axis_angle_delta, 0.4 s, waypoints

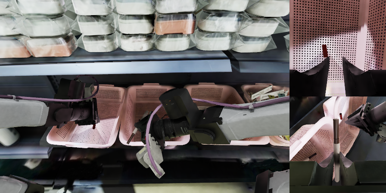R 218 28 123, 18 82 -55, 12 53 84, 10. L 312 216 55, 69 -14 -71, -5 -99 14, 26. Camera -94 5 532, 76 0 -65, -1 -100 -1

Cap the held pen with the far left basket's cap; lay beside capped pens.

right position: 0.0 0.0 0.0; gripper: 0.0
left position: 0.6 1.7 -2.3; rotation: 0.73 0.02 0.68 9.1; gripper: 2.6
